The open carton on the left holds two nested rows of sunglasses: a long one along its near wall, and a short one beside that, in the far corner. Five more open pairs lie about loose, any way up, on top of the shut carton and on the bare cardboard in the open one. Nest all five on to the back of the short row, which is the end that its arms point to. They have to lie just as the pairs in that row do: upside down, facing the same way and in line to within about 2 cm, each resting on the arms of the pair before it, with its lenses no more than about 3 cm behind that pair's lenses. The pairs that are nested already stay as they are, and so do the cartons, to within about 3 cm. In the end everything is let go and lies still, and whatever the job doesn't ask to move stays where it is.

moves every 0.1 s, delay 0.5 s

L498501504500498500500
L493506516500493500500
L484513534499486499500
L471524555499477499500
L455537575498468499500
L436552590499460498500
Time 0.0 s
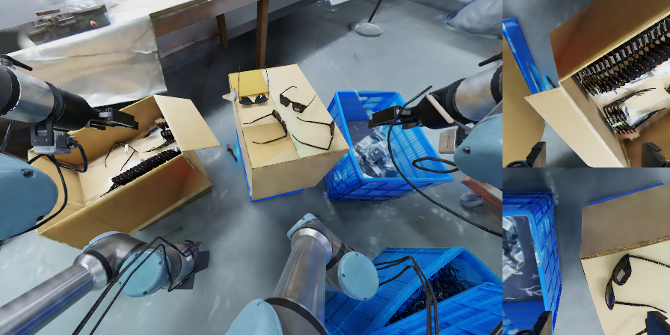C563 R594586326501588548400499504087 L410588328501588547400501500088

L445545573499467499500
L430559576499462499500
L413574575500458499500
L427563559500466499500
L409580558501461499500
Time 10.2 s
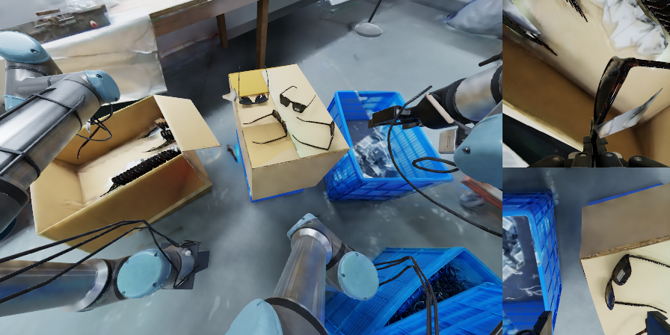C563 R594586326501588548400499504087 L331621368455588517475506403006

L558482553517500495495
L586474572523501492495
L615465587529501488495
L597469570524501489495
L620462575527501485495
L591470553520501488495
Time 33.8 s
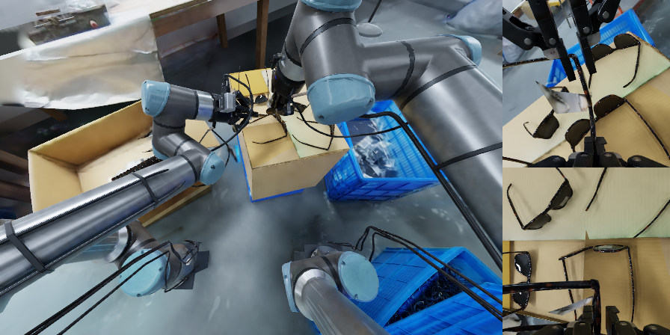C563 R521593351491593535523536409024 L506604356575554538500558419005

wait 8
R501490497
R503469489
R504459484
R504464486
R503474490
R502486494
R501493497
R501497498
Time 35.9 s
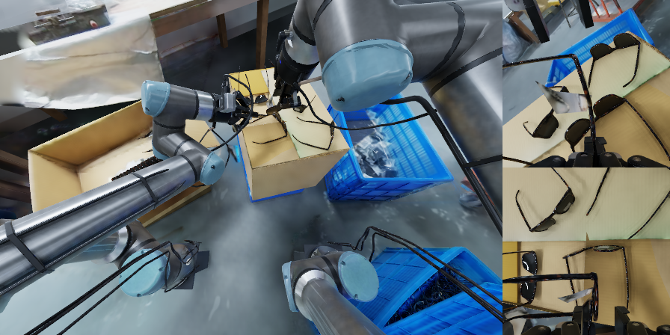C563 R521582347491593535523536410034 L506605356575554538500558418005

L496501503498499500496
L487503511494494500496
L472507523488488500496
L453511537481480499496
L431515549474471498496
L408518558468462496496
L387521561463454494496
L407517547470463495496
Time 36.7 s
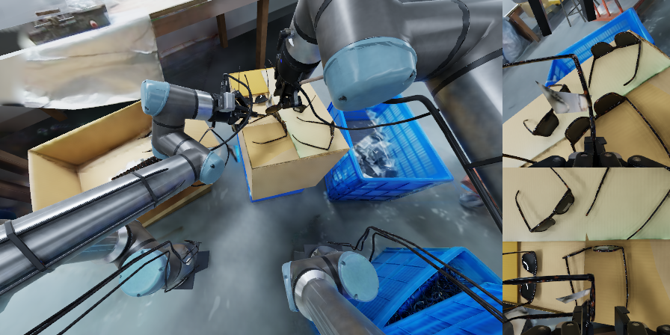C563 R522582347491593535523536409034 L505605357574555538501556417005

L392518545467458494496
L377519540465453492496
L400515530472462493496
L382517525468455491496
L369518517466450489496
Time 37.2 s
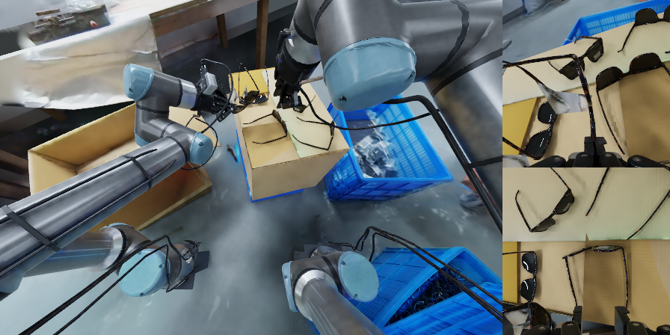C563 R522582347491593535523536409034 L487609369565563543525536410005

L393514511473459491496
L380514503470453489496
L373514494469450488496
L398511492475460490496
L391511484474456489496
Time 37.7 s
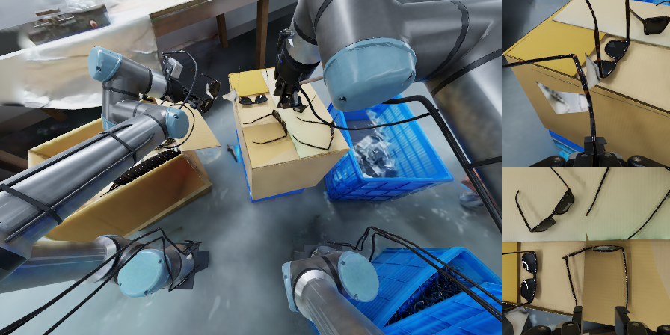C563 R522582347491593535523536409034 L454614382550574545564503423005

L392510477475455488496
L391509471475454488496
L398508467476456488496
L413506468480462490496
L436504474485471492496
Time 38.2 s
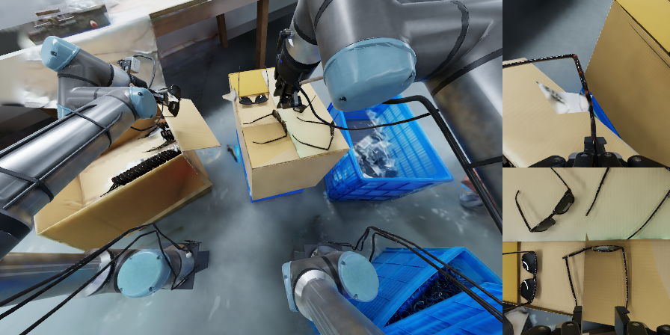C563 R522582347491593535523536409034 L414619384536584541592474471005

L459502482490481495496
L476501489494489497496
L488501494497494498496
L494500497498497499496
L497500499
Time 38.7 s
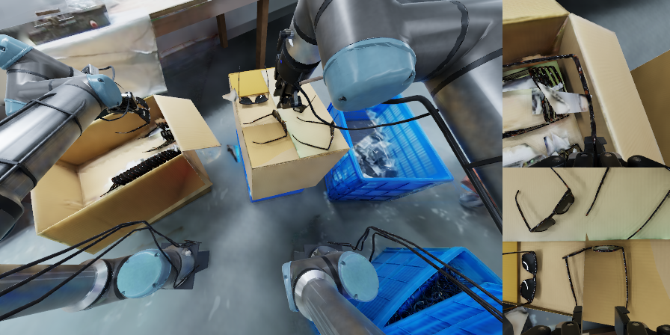C563 R522582347491593535523536409034 L384622376530589534590462520005

hold
hold
hold
hold
hold
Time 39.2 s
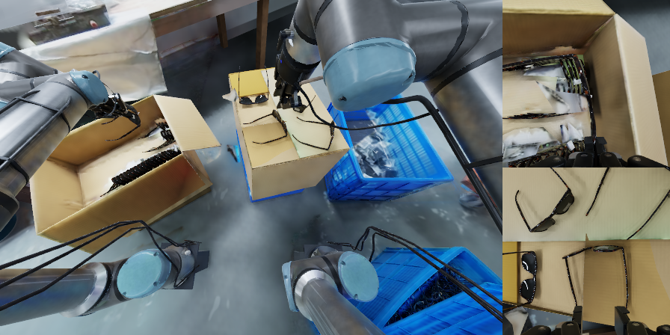C563 R522582347491593535523536409034 L376622372529590532585461534005

L499512506
L494541518
L489580532
L486615539499500500496
L488600531
L489605527
L492587518
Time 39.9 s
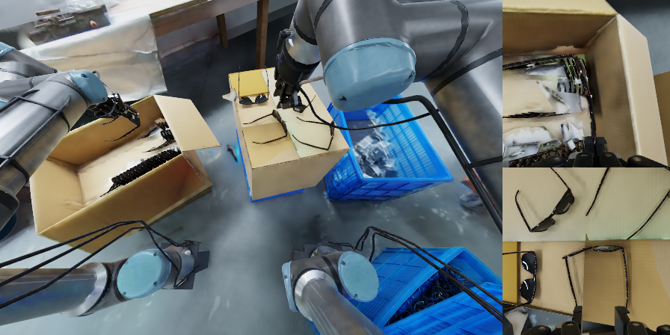C563 R522582347491593535523536409034 L375623373529591531585461535005

L494564511
L497542506
L498523502
L499512501
L500506500
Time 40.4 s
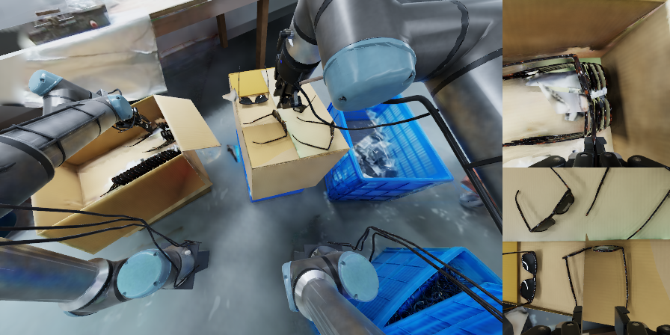C563 R522582347491593535523536409034 L372650383529591531585461535005

L500503500
hold
hold
hold
hold
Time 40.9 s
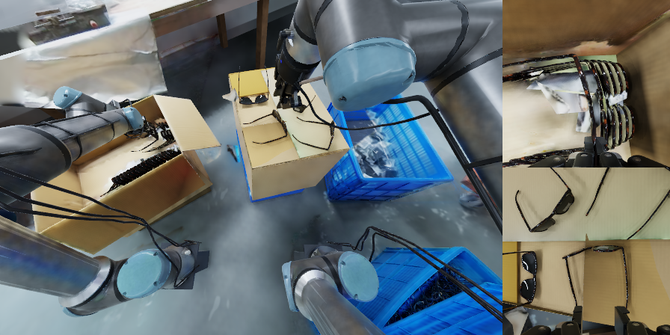C563 R522582347491593535523536409034 L371662385529591530585461535005

hold
L502504501
L503509502500499499496
L505513504
L506516504501499499496
L506517505
L506517505
L505515505
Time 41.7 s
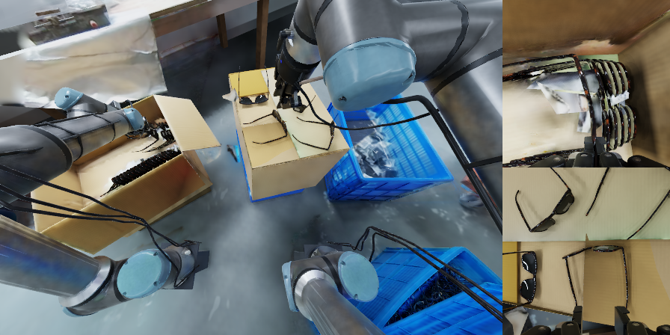C563 R522582347491593535523536409034 L371663385529591530585461535005

L504513505
L503510504
L503508503
L502506502
L502504501
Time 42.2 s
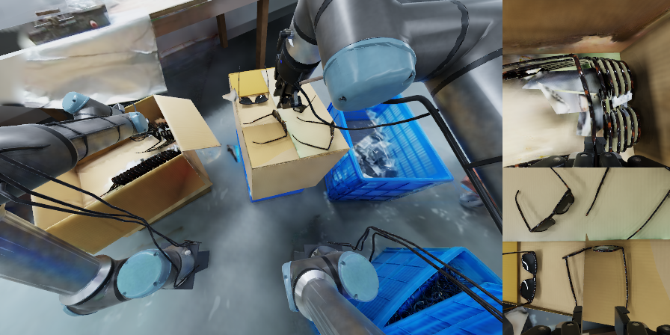C563 R522582347491593535523536409034 L372667386529590531585461536005

L501503501
hold
L500501500500500500514
L500500500500500500507
L500500500500500500507
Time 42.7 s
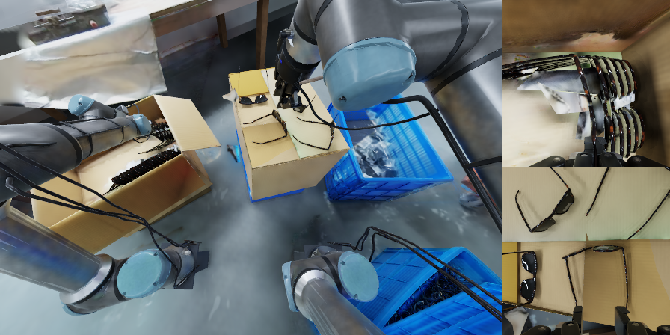C563 R522582347491593535523536409034 L373671387529590532585460536005

L500500500500500500507
hold
hold
hold
hold
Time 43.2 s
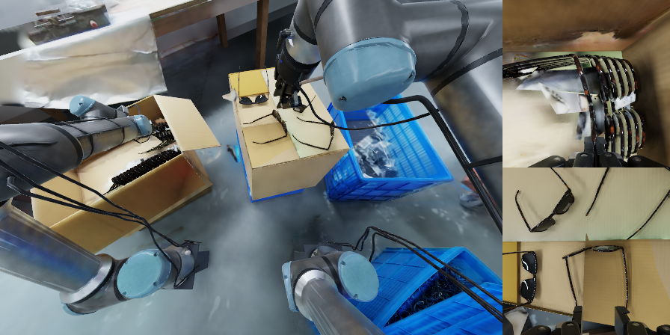C563 R522582347491593535523536409034 L373671387529590532585460536008

hold
hold
hold
hold
hold
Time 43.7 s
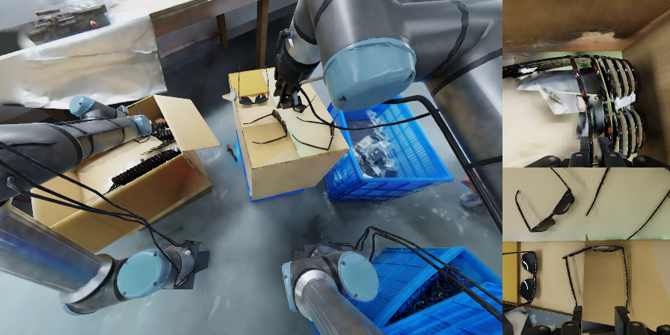C563 R522582347491593535523536409034 L373671387529590531585460536011

L500498500
L499496499
L498493498
L497489497
L495484496
L494481495
L493479494
L493478494
L494477495
L496476497
L498475498500500500523
L499475499500500500523
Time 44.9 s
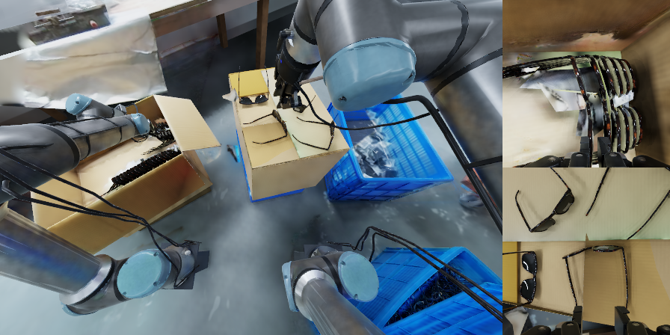C563 R522582347491593535523536409034 L373669386529590531585460536011

L499480500500500500523
L499486500501500500523
L499491501501500501514
L499494501
L499496501
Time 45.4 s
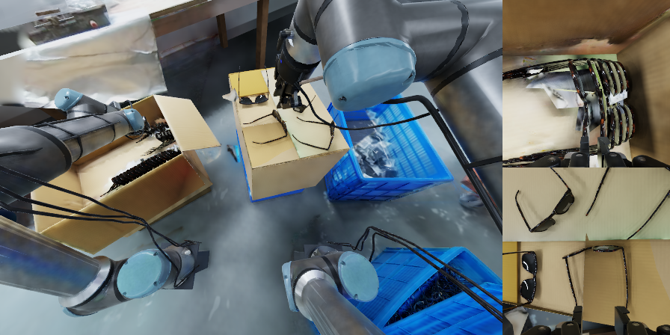C563 R522582347491593535523536409034 L371663385529590531585460536011

L499497501
L500497500
hold
hold
hold
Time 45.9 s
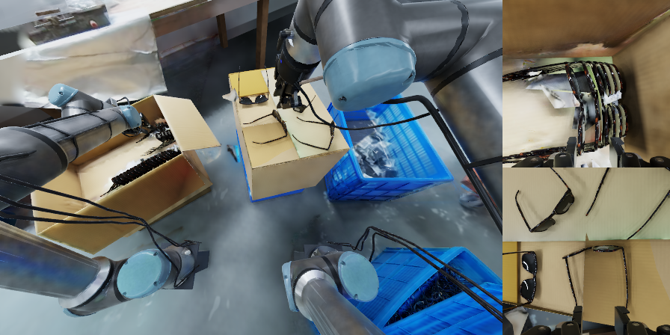C563 R522582347491593535523536409034 L371659384529590531585460536034

hold
L497493499
L490471496500500499500
L482440489500500498500
L474408481501500497500
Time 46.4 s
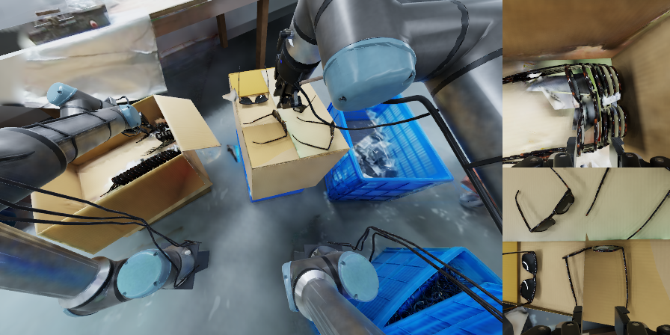C563 R522582347491593535523536409034 L371658385528590532585461535035

L471387471502500496500
L473384466502500496500
L479401467502500497500
L486431475
L492458484
L496478491
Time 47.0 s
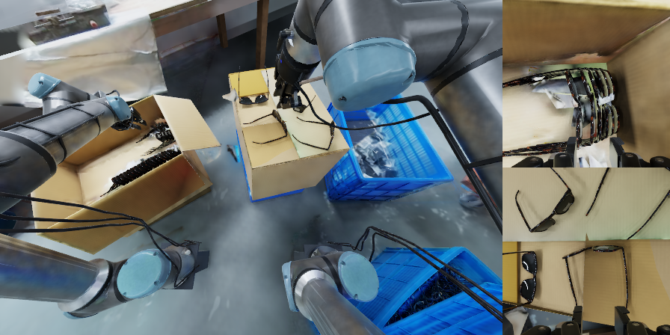C563 R522582347491593535523536409034 L368649383529590532585460535035

L498489496
L499495499
hold
L500503501
L500504502
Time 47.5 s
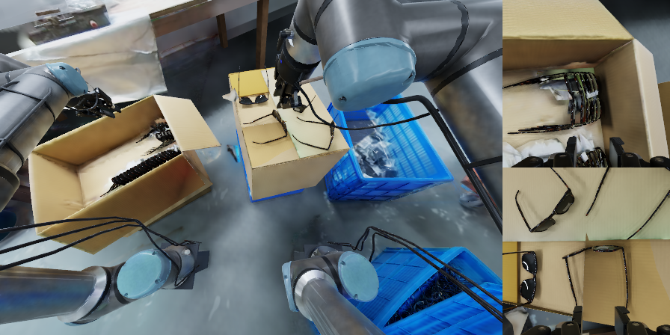C563 R522582347491593535523536409034 L362620374532589533583457535035

L500504502
L500504501
L500504501
L501503500
hold
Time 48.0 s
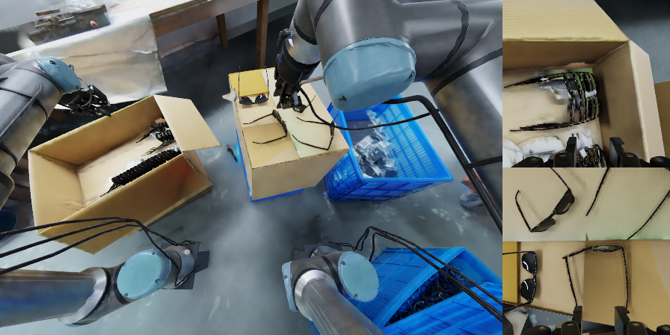C563 R522582347491593535523536409034 L361617373532588534583456534035

hold
hold
hold
hold
R500500501
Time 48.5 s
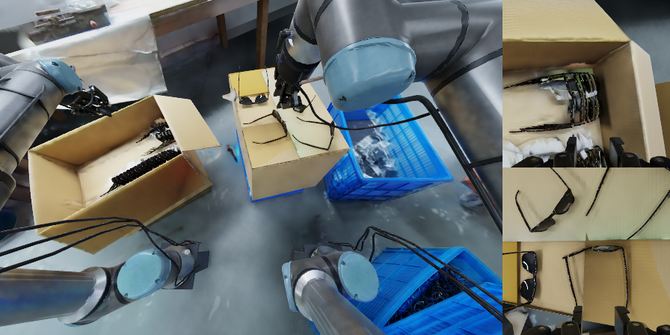C563 R522582347491593535523536409034 L361618374532588534583457535035

R500500505500503501500
R499500510500507502500
R498500517500512504500
R498501524500517505500
R497501530499522507500
R496502536499527509500
R496503541499531510500
R495505546499534511500
R495507551499537512500
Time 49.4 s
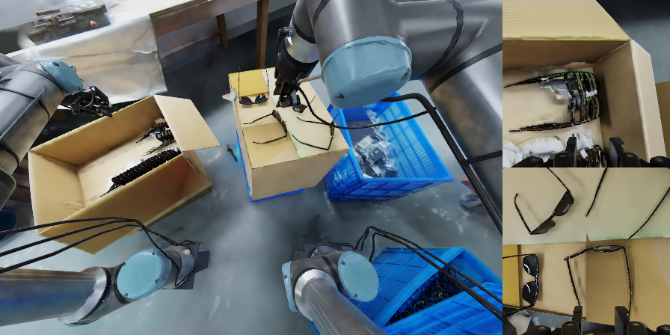C563 R522582349491593535518536408034 L361618374532589533583457535035

R494509554499539514500
R494510557500541515500
R493512558500542515500
R493514559500543516500
R493516559500543516500
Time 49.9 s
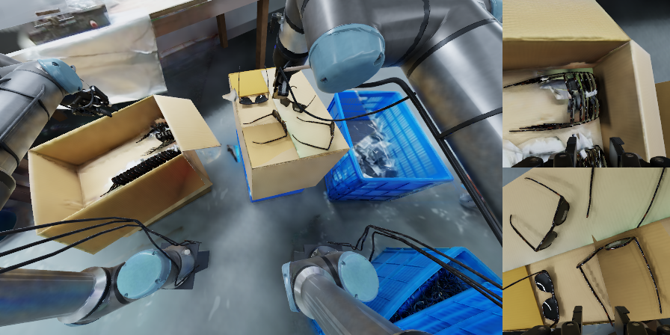C563 R520583360493593536488535407034 L361618374532588534583457535035

R493517558500543516500
R493518556500542516500
R493519554501540515500
R493519551501538514500
R494519547501535514500
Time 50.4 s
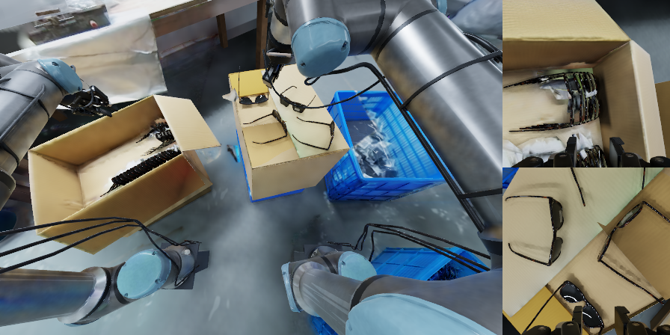C563 R519586376494592538446530421034 L361618374532588534583457535035

R494519543501532513500
R495517538501528511500
R495515532501524510500
R496512525501519508500
R497509518501514506500
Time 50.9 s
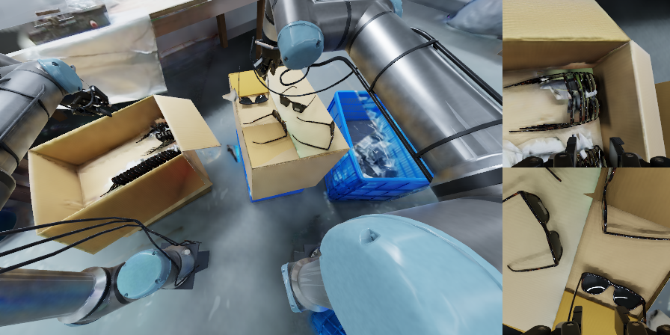C563 R517591391496591540416519449034 L361618374532588534583457535035

R498506512500509504500
R499504507500505502500
R500502504
R500501502
hold
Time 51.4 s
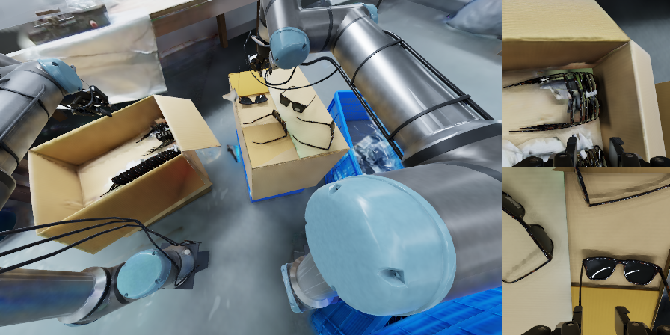C563 R515597403498591542403508478034 L361618374532588534583457535035

hold
hold
R504516508
R513546520
R517561525500499500500
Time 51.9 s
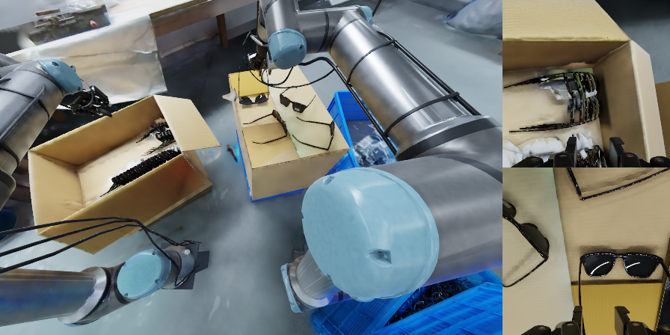C563 R515598406498591542401505484034 L361618374532588534583457535035

R516555521
R512540514
R507523507
R504512503
R502506501
R501503501
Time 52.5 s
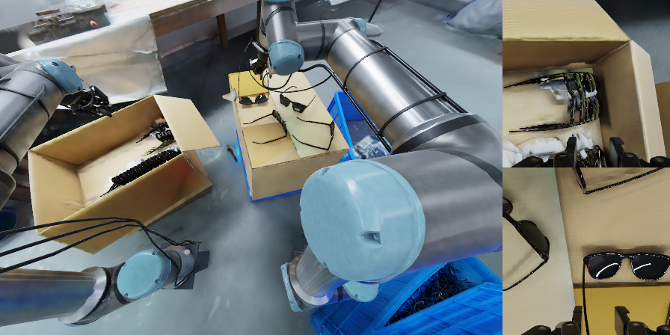C563 R517605409498591542401505484034 L361618374532588534583457535035

hold
hold
hold
hold
hold
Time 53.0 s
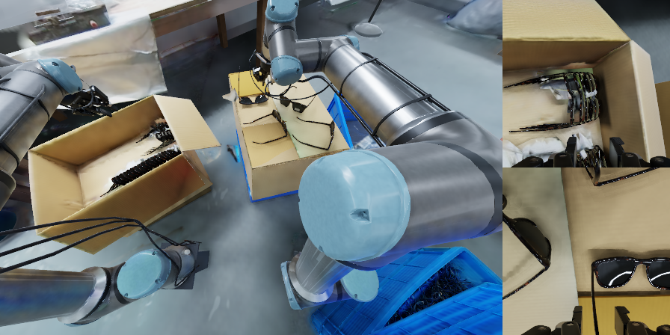C563 R519613412498591542401505484034 L361618374532588534583457535035

R500499499500500500466
R500499499500500500466
R500499499500500500466
hold
R500499500500500500480
R500499500500500500493
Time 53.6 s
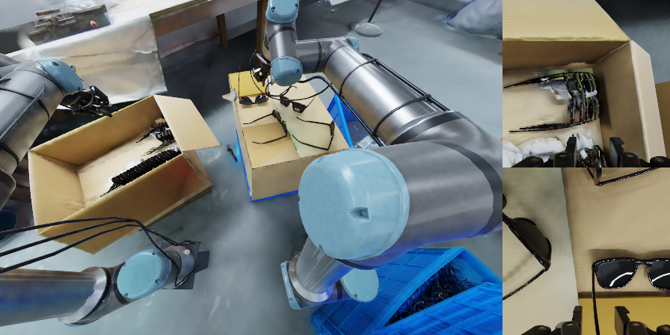C563 R519613412498591542402505483034 L361618374532588534583457535035

R500499500500500500494
R500499500500500500494
hold
hold
hold
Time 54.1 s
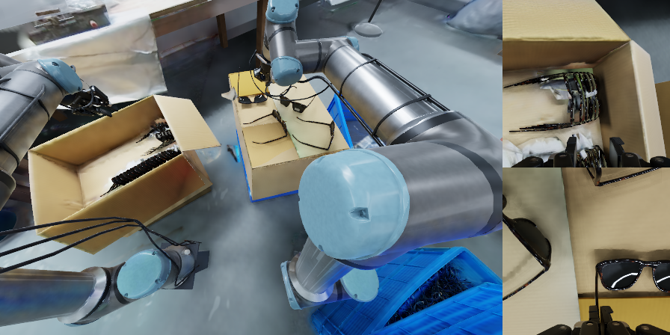C563 R519613412498591542402505483006 L361618374532588534583457535035

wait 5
R498484494504495497494
R495447481513486491494
R493412465521477485494
R493404459523475483494
R495423466518480486494
R497449476512487491494
R498473486506493495494
R499487493503497498494
R499495497
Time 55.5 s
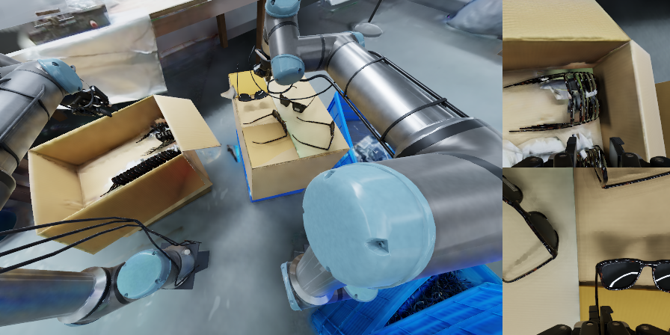C563 R519606410498588547403510478006 L361618374532588534583457535035

R500498498
hold
hold
hold
R500500498501499499494
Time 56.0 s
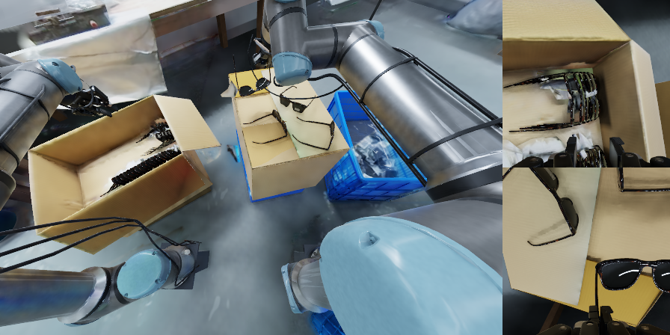C563 R517587402499580560410525464006 L361618374532588534583457535035

R499498493504496496494
R498495483509491492494
R498492471514486488494
R499490458519482483494
R501489445523479479494
R503489434526478476494
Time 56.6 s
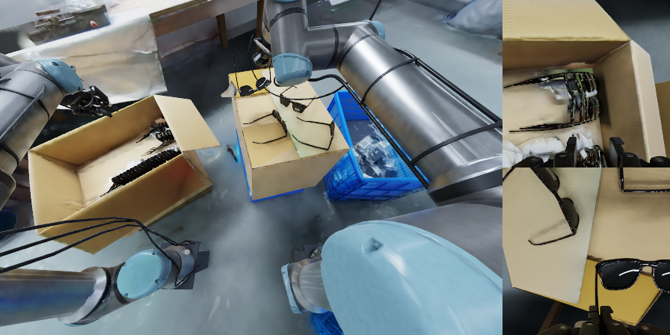C563 R517587401499580561410526464006 L361618374532588534583457535035

R506490426527479475494
R509492422527481475494
R510494424525484476494
R511497432521488479494
R509499447516491484494
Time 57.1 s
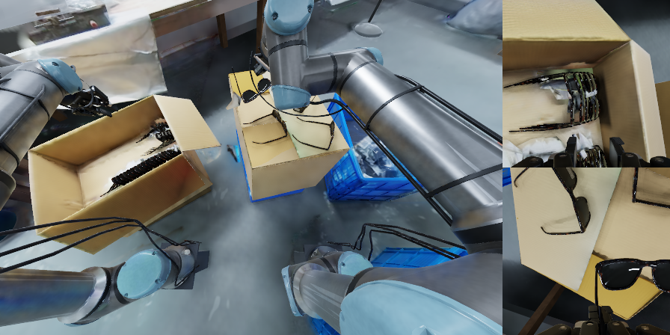C563 R517584391499569572421544457006 L361618374532588534583457535035

R507500465510495490494
R504500479506497494494
R502500490503498497494
R501500495
hold
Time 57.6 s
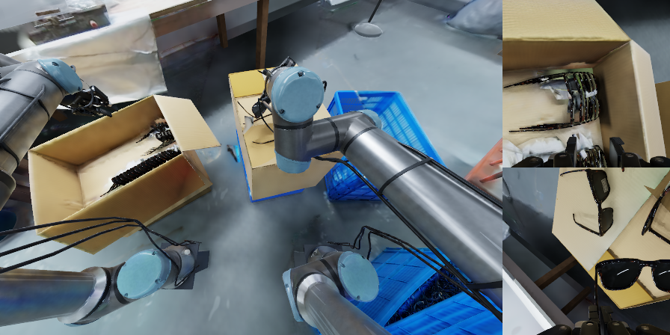C563 R519582370499548588444572459006 L361618374532588534583457535035

hold
hold
hold
L503500502499500499500
L513499507497499496500
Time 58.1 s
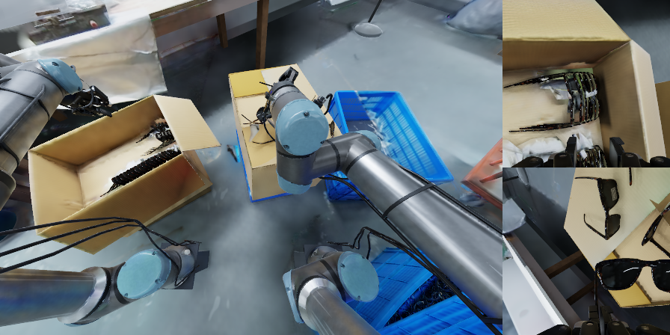C563 R521582363498542591451579463006 L361618374532588534583457535035

L528498515494499492500
L548496524489498487500
L569494532484498483500
L590491538478497479500
L609488541472496476500
L626485541466494474500
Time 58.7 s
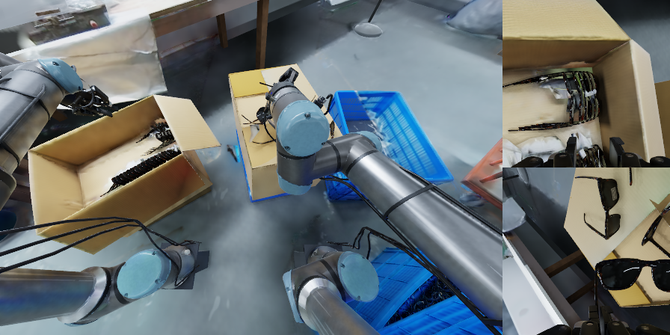C563 R521582362498542591451579463006 L362618374533588533583456535035

L602487530472495480500
L612484527468495481500
L623481523463494482500
L600484517470496486500
L615481514464495486500
